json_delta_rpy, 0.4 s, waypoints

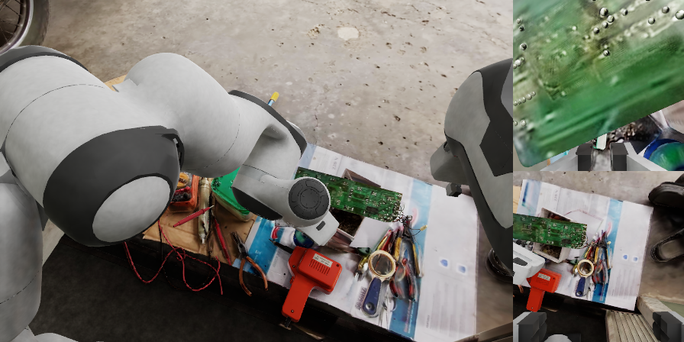R 323 -399 370, -1 3 -100, -3 -100 -3, 78. L 417 -128 57, 40 5 -92, -53 -80 -27, 13. Camera 6 -100 840, 54 8 -83, 15 -99 0

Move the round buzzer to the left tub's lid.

{"right": {"position": {"x": -0.2, "y": -0.1, "z": 0.0}}, "left": {"position": {"x": -2.7, "y": 25.2, "z": 66.1}, "rotation": {"roll": 2.5, "pitch": 3.6, "yaw": -12.6}, "grip": 0.31}}
